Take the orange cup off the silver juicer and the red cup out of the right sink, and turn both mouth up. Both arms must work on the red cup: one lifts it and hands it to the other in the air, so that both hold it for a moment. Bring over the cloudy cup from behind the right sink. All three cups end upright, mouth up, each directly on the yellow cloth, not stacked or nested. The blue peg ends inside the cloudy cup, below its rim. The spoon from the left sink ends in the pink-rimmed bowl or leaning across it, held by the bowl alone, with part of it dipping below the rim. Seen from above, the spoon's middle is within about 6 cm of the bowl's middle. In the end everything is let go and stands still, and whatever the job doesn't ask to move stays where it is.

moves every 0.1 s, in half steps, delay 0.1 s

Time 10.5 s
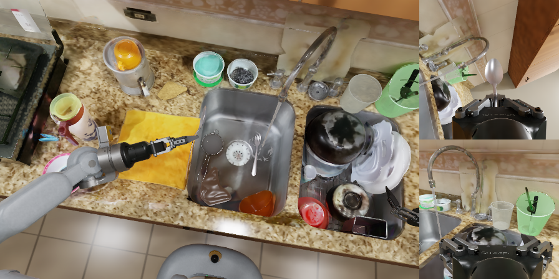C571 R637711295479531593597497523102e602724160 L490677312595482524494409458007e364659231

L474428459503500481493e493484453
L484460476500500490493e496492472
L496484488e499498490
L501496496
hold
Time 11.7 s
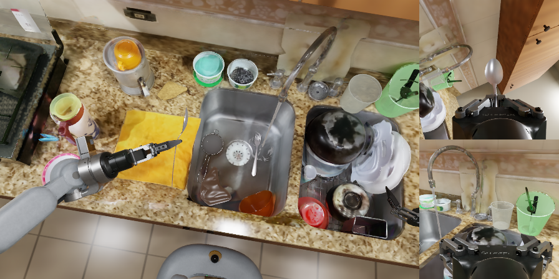C571 R637711295479531593597497523102e602724160 L480678310594482530496409459007e363653220

L399604529492480527493e503456463
L380616524491478536493e506444463
L364620510490480542493e511430466
L352620498488484544493e517418477
L342616485487488548493e523410492
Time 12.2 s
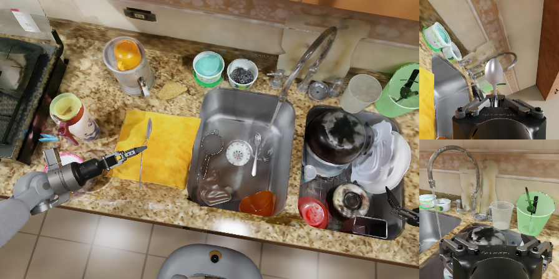C571 R637711295479531593597497523102e602724160 L450707313588515545531410469007e365638213

L334606474486492555493e531404503
L333590465486496557493e537402517
L338572460484502557493e543404532
L346556457482508555493e548410549
L359538461482512553493e552420561
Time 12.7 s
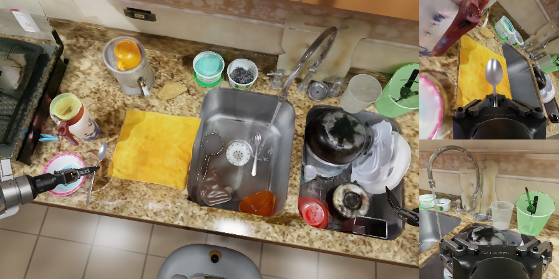C571 R637711295479531593597497523102e602724160 L409728303568561540571433480007e375615218

L374526466481516549493e553432569
L391514474483520545493e553444573
L408506481484520539493e551456571
L428502489485518533493e546468564
L445500494488516526493e539480555
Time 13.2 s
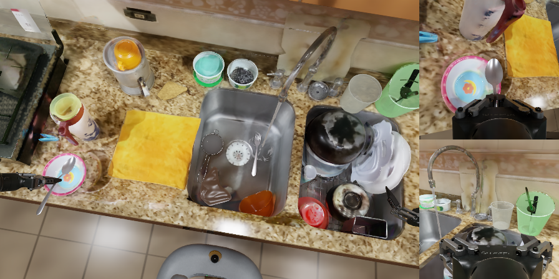C571 R637711295479531593597497523102e602724160 L383732296544588519589460476007e387601233

L463498497491512518493e529488542
L478500499494508511493e516494526
L490500501497504505493e506498511
hold
hold
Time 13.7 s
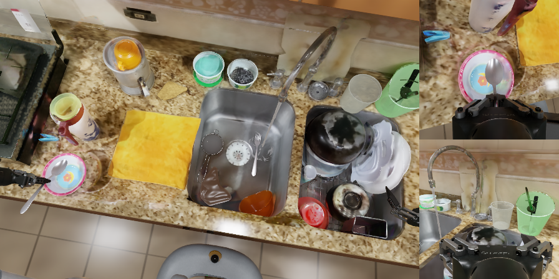C571 R637711295479531593597497523102e602724160 L377732296538592512590467472007e391599241

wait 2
L502512500
L502524500
L504528499
L504526499
L504522501
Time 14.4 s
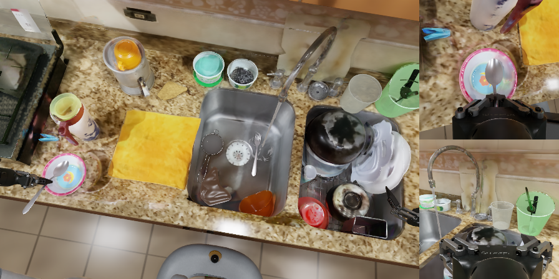C571 R637711295479531593597497523102e602724160 L378737296537592512590467472007e390601242

L502520502
L502518502
L502518500
L502516500
L502514500
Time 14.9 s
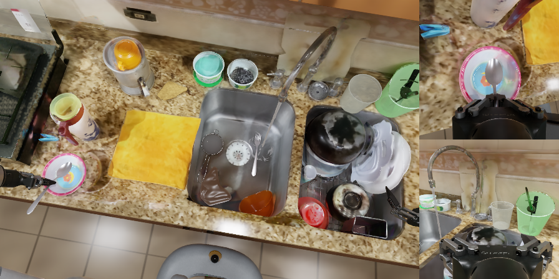C571 R637711295479531593597497523102e602724160 L378741296537592512590467472007e388603243

L502512500
L502512502
L500512502
L500508500
L500508500
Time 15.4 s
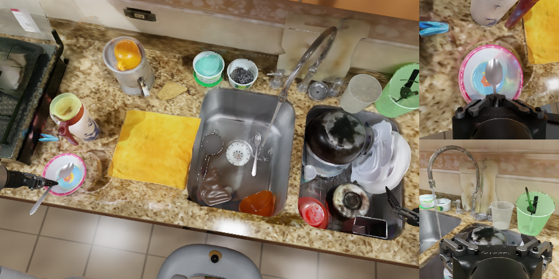C571 R637711295479531593597497523102e602724160 L378743296538592512590467472007e387604243

L500510500
L502512500
L500510502
L500510502
L500512500
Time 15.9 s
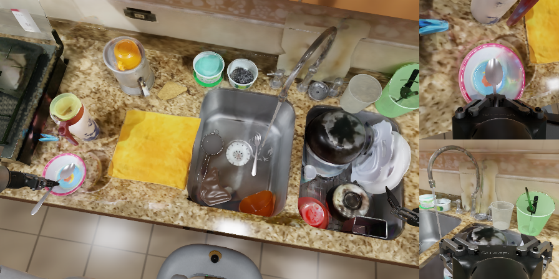C571 R637711295479531593597497523102e602724160 L378745296537592512590467472007e386606244

L500512500
L500510500
L500506502
hold
hold
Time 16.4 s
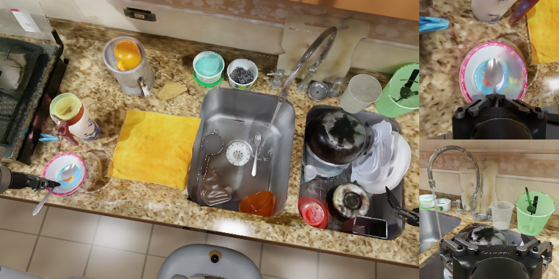C571 R637711295479531593597497523102e602724160 L378747296538592512590467472007e386607244

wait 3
L500500500502500500521
L500500500502500500521
L500500498500500500517
L500500498500500500505
hold
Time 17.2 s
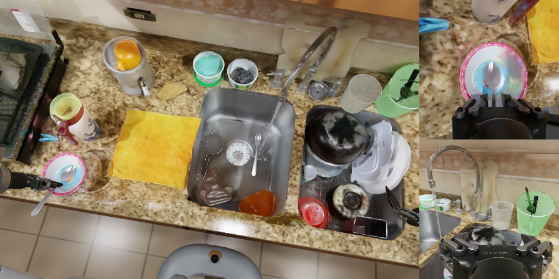C571 R637711295479531593597497523102e602724160 L378747296537592513590467471026e386607244

hold
hold
L498488500500500500511
L496476499500500500511
L494470499502500500508
L493470497
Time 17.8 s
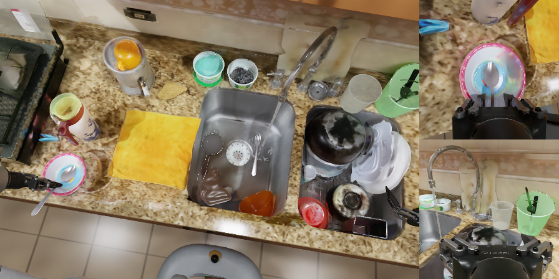C571 R637711295479531593597497523102e602724160 L378743296538592513590467471037e387605243

L493470497
L494468499
L496480501
L496480501500498502540
L498474498500498500540
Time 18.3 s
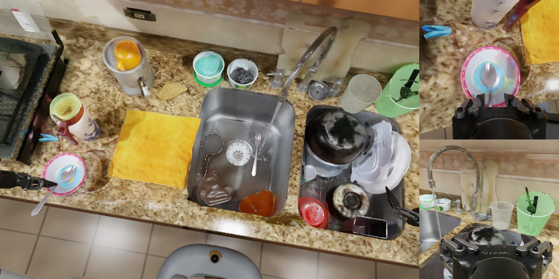C571 R637711295479531593597497523102e602724160 L377737295538592513590467472057e390601241

L496468501500500500540
L496470501500500500534
L494468501500500502523
L494468499500500502512
L496480499
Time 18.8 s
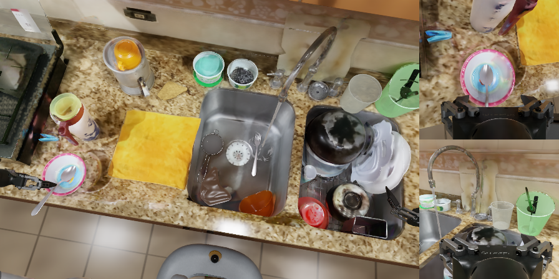C571 R637711295479531593597497523102e602724160 L376729295538592514590467471101e392598240

L498494498
hold
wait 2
L506500499498502502500e502498498
L521506495499510504500e500496490
L546512495500522510500e501492480
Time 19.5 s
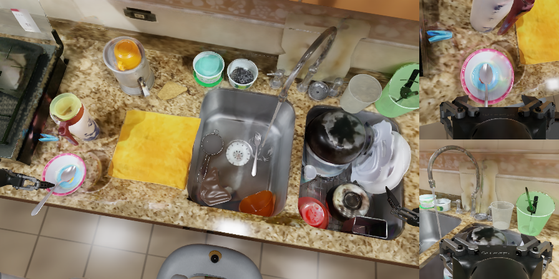C571 R637711295479531593597497523102e602724160 L377730294536593512590469469101e393596237

L564514492498534516500e501488469
L576508497503544522500e503486463
L578502506510552527500e503484455
L578492519515560534500e503486451
L574476537524566541500e502488447
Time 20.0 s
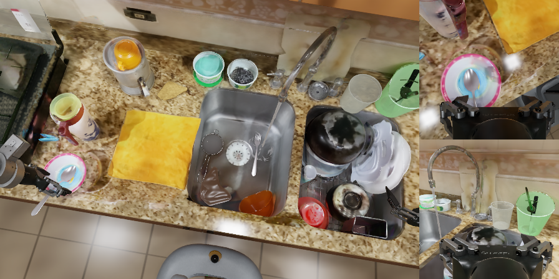C571 R637711295479531593597497523102e602724160 L391731295514599506575494434101e394593228

L573456556533568544500e504488443
L577440567539568545500e504492445
L582426573545566542500e504494447
L587418566544560536500e503496451
L583422554539548531500e502498459
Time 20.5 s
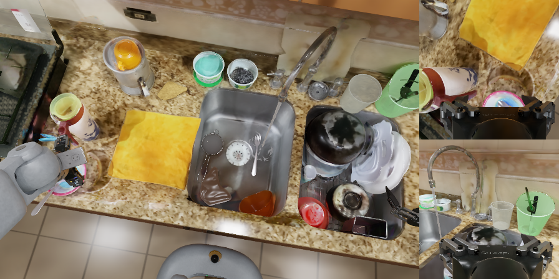C571 R637711295479531593597497523102e602724160 L407715313487589543518545412101e394591215

L570436538532536522500e502500471
L547460519518524511500e501500482
L521484505507510505500e501500492
L506496501
hold
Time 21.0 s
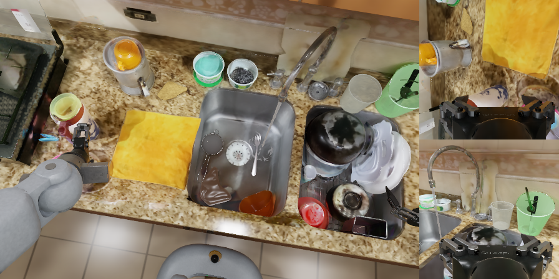C571 R637711295479531593597497523102e602724160 L417706318487580558498558419101e394591210

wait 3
L502498502e500500502
L503498506500502500500e496502503
L505500509500506500500e491508505
L508502513502508500500e485512506
L508504515502510502500e481516509
L509504519502512502500e477520510
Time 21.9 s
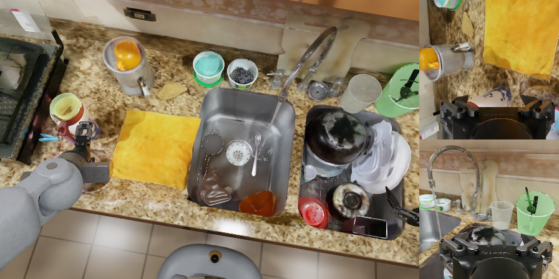C571 R637711295479531593597497523102e602724160 L418705321489579560492560420101e392593211

L510504523502514502500e474524512
L510506525505516503500e472528512
L512506526505516503500e468532515
L514508528505518503500e466536515
L513506534505520505500e464540518
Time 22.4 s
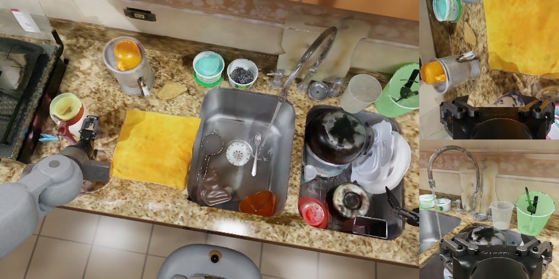C571 R637711295479531593597497523102e602724160 L422706328496576565477562425101e384601214

L513508532505520505500e464544518
L513508534507520505500e465548520
L513512534507522507500e465552520
L512512537507522509500e465556521
L510512539510520511500e465560521
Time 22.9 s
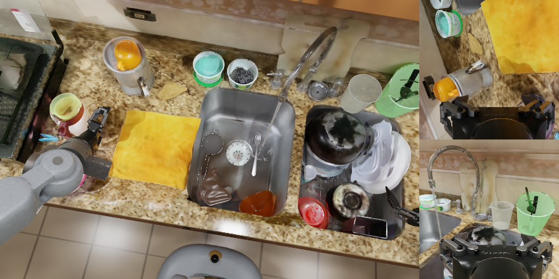C571 R637711295479531593597497523102e602724160 L425707337504571570457565437101e375613219

L510514539510520511500e467564523
L510518537510520513500e469568523
L506518540510520515500e471572523
L508520539510518515500e473574524
L504518542512516514500e477576524
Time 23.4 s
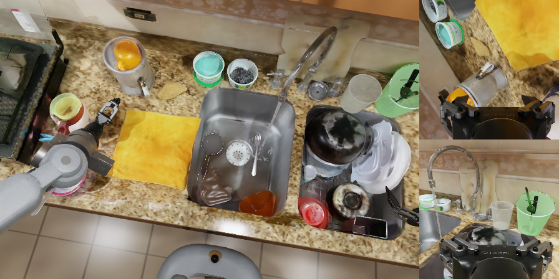C571 R637711295479531593597497523102e602724160 L428710349509562578435563457101e367633225

L506520540513516516500e481578523
L502520540513514518500e485580522
L502518540513512518500e489582522
L502520540513510520500e493584521
L502518540515508520500e497584521
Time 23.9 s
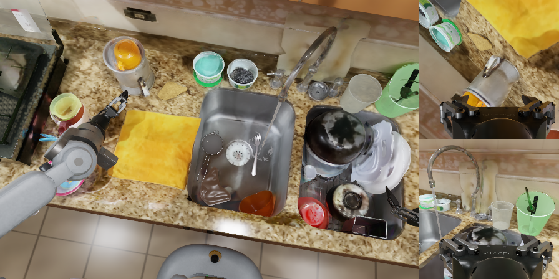C571 R637711295479531593597497523102e602724160 L429713359508554584421555473101e364651230

L502518538515508520500e501584518
L502518538515506520500e507582517
L499516536515504520500e511584519
L499516533513502520500e515582516
L499512533513500520500e517578516
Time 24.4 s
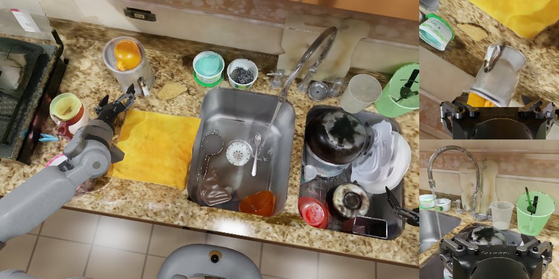C571 R637711295479531593597497523102e602724160 L430715370503540592409539486101e367674235

L503510530515498520500e521576517
L504508528515498520500e524574515
L506508523513498520500e526572512
L503506520513494518500e528568510
L503504518513494516500e530564510
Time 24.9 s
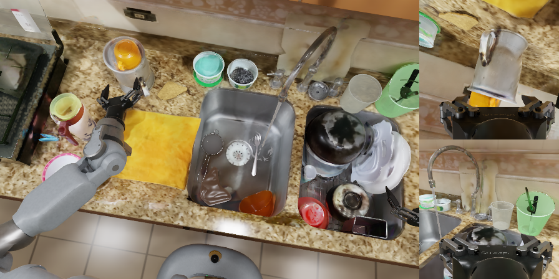C571 R637711295479531593597497523102e602724160 L431714376495526596404524489101e372691238

L506504515513494516500e531560507
L504502512513494516500e531556507
L509504509511494517500e531552505
L507500507510492515500e533548505
L509500505510494513500e531544505
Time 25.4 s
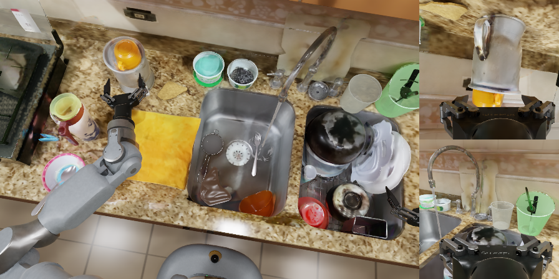C571 R637711295479531593597497523102e602724160 L433712379486511599401509485101e380705240

L509498503508494511500e529540502
L506500501506494511500e529536502
L508496501507494509500e525532502
L504498499507494507500e523526503
L508502499505496505500e518522501
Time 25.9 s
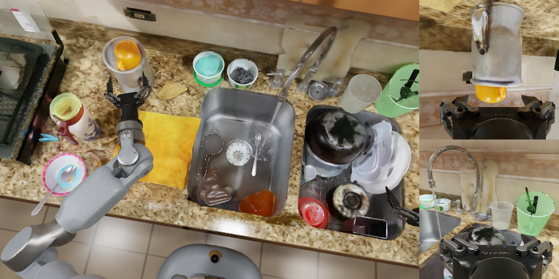C571 R637711295479531593597497523102e602724160 L435709380482502598402502481101e386713241

L504502497503496506500e516516502
L504506497e512512500
L504506499e508508501
L500506500e504504501
L498504500
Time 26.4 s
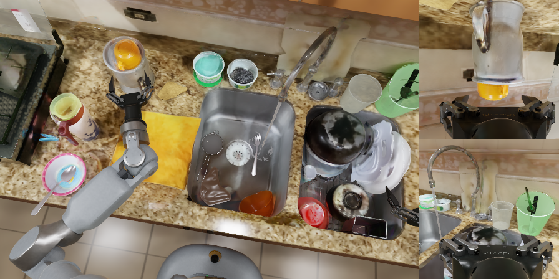C571 R637711295479531593597497523102e602724160 L436709379480500598402500480101e388716241

L498506500
L498506500
L500504500
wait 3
L498502510
L495500523500498502500
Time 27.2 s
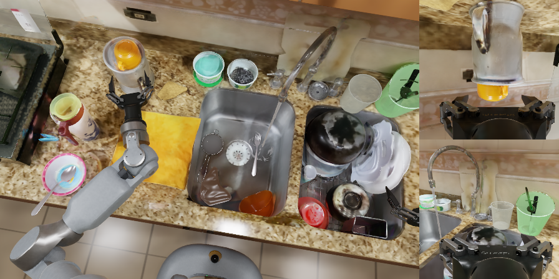C571 R637711295479531593597497523102e602724160 L436710380480500598402500480101e389716241

L497498531
L499498531
L498500525
L498500525
L498502527
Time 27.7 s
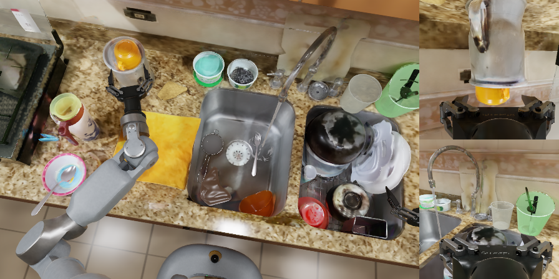C571 R637711295479531593597497523102e602724160 L434709387479500598402499479101e392717245

L496500529
L495500531
L498500525
L496502525
L498502529
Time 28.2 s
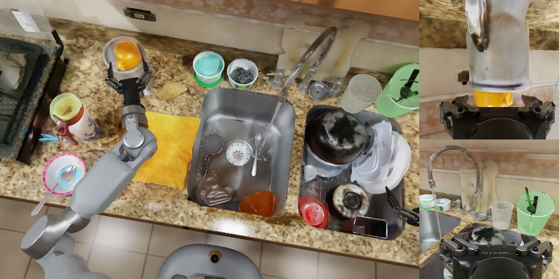C571 R637711295479531593597497523102e602724160 L433709394479500598402499479101e394717249

L494500529
L496500529
L497500523
L498500516
L498500514
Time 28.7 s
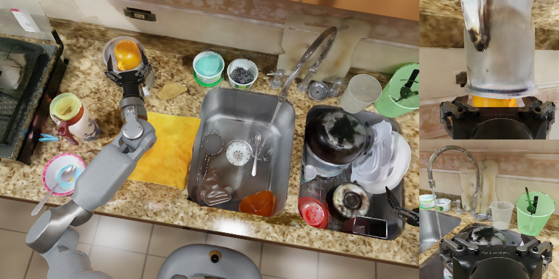C571 R637711295479531593597497523102e602724160 L432709400479500598402499479101e396717252

L500500514
L501500508500500500460
L503498504500500500460
L504498501502500500460
L506502501500502500460
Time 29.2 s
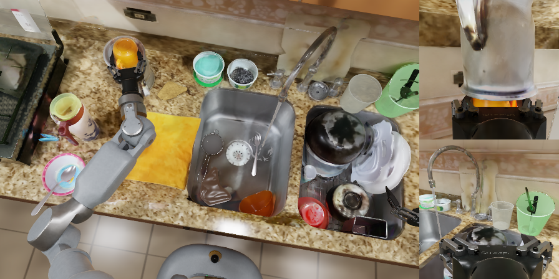C571 R637711295479531593597497523102e602724160 L431709401478499598402499478075e397717253

L504502499500502500460
L504502499500502500460
L502490500
L502478500
L502468500
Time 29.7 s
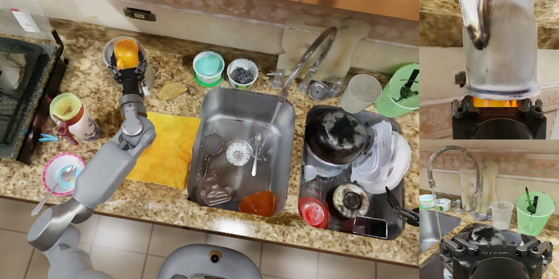C571 R637711295479531593597497523102e602724160 L432708401479500598402499479075e397717253

L498458500
L496468501
L496468501
L496466501
L494456501
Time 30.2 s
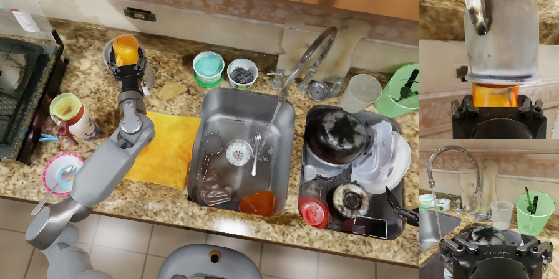C571 R637711295479531593597497523102e602724160 L432702401479500598402499479075e396715254

L496456501
L496468501
L496480501
L496490501
L496490501
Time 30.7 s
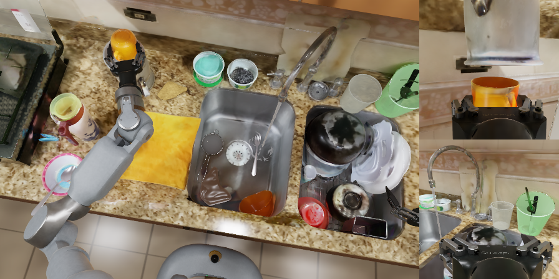C571 R637711295479531593597497523102e602724160 L432698401479500598402499479075e396714255

L496490501
L496492501
L498496500
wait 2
L502498500499500494490e504504501
L508494499501500480490e514512502
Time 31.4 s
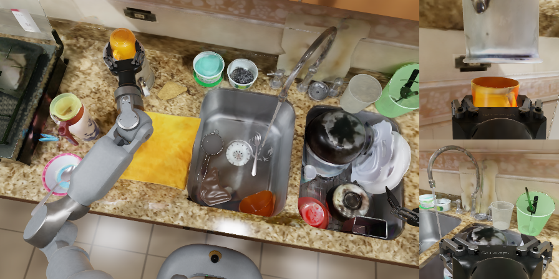C571 R637711295479531593597497523102e602724160 L432697401479500598402500479075e397716255

L519490495502500461490e529526502
L527490492502502445490e542538500
L528490488502502431490e554546496
L524490482502500419490e564550492
L523492478501500411490e573554489
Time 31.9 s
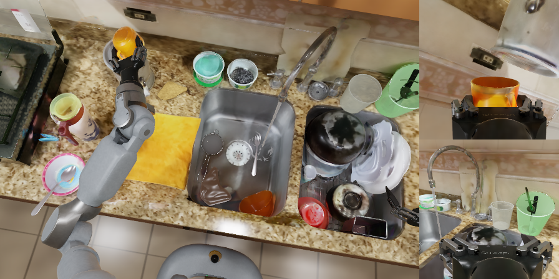C571 R637711295479531593597497523102e602724160 L438694399483511598421558480075e410725254

L518496475500500407490e579552484
L514500470500500405490e582550480
L509504466498498407490e584546477
L506506463497498413490e581538476
L505508463498498421490e577532474
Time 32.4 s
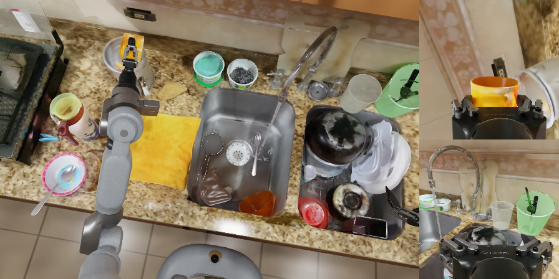C571 R637711295479531593597497523102e602724160 L441694392496521598484596478075e427735251

L499510466497498430490e569526475
L499510470497500442490e558520479
L498508476498498458490e542514484
L500508484498498476490e526508488
L503504493499500492490e511504494
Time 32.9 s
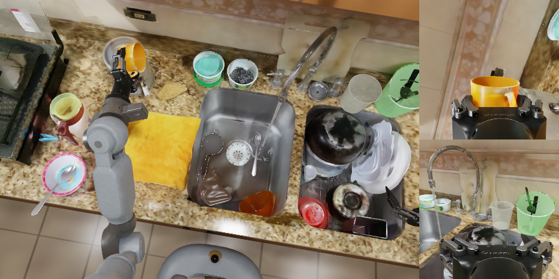C571 R637711295479531593597497523102e602724160 L441696385505523597528593476075e440740246

L502504498
hold
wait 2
L506504497502502498490e501502494
L519512493501506496490e495506481
L538526484501512496490e489510465
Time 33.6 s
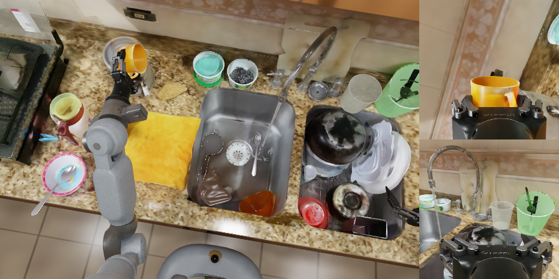C571 R637711295479531593597497523102e602724160 L444698384508522597530592476075e440741241

L557536475503518493490e480514448
L573546463504522489490e473516431
L582554451504522483490e469514418
L587558436503524477490e466510406
L589558422500526474490e462504396
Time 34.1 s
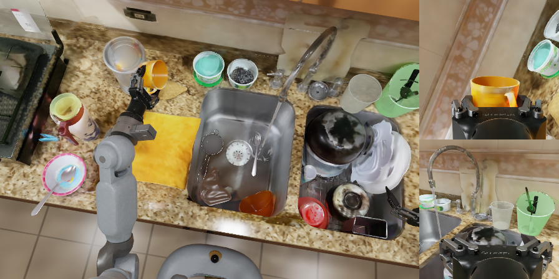C571 R637711295479531593597497523102e602724160 L461708374528516595539588474075e434743226

L584558411499524468490e459496391
L574552402496520462490e458488385
L561554396491514457490e456478383
L547546396487510453490e456468385
L531546396483506452490e457460389
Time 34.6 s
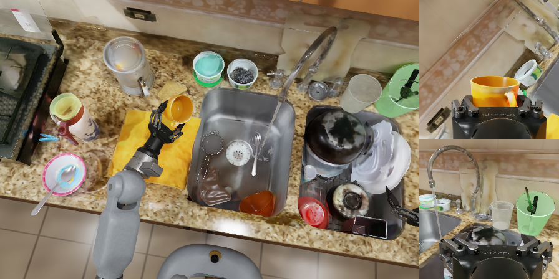C571 R637711295479531593597497523102e602724160 L479722347547504588567563461075e423738195

L512544403481498452490e458452395
L498548409477494453490e461446401
L487550417475490455490e465442412
L476552425474486459490e468442422
L473552431473486466490e472444433
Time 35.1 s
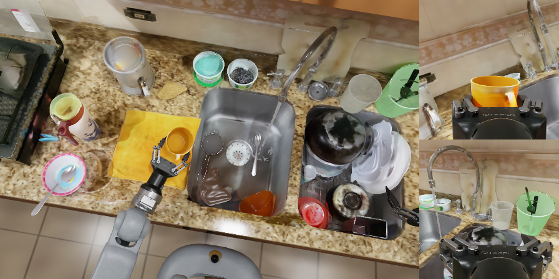C571 R637711295479531593597497523102e602724160 L476733327541504591588524460075e415727174

L473548441475486471490e476448447
L476542451478486477490e480456459
L482536462483490484490e485466470
L492520477491494491490e491480483
L499508490e495492495
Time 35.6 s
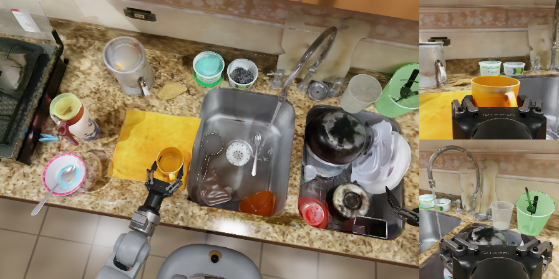C571 R637711295479531593597497523102e602724160 L470742317532513594595501468075e411718164

L503500495
hold
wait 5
L500506500
L500510500
L500512500
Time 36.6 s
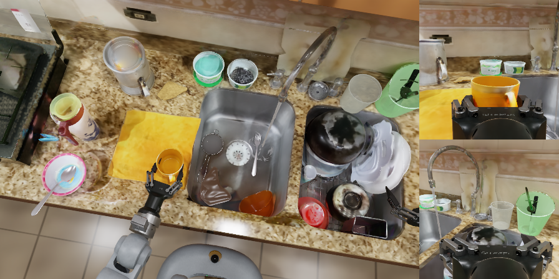C571 R637711295479531593597497523102e602724160 L470743316532513594595501468075e410717163

L500510500
L500510502e489500508
L500510502e487500510
L500510502
L500510500
